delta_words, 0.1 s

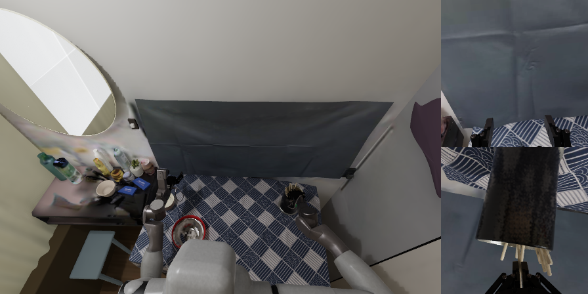R 369 991 546, 9 54 83, -99 15 1, 3. L -288 940 639, 13 26 96, 99 1 -14, 70. Camera 1183, -2 75 66, 100 3 0

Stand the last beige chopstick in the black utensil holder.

R right 1 down 1 tipaway 0 open 19
